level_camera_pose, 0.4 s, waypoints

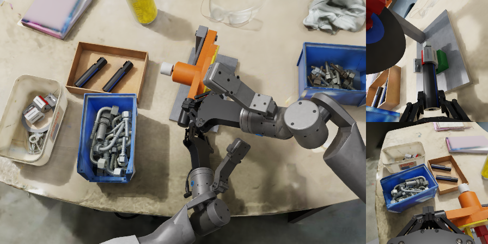R 7 811 327, -80 50 34, 40 0 92, 0. L 35 1054 362, -8 34 94, 68 71 -20, 25. Camera 1100, 0 94 34, 100 0 0
R502703332420550534540500592000 L509764341492534594568571480025

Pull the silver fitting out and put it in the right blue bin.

R512700324419552526524489596040 L508761339493534594567571479000
